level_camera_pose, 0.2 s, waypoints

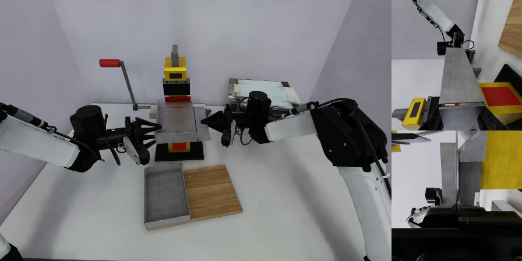R 34 419 518, -100 1 -8, 1 100 -2, 2. L -110 399 442, 95 7 29, -6 100 -6, 41. Camera 589, 1 66 75, 100 -1 0
R508605379400501492501600498002 L473600360595507529494600494041

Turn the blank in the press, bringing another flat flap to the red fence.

R508605380400501493501600497000 L473600360595507529494600494081
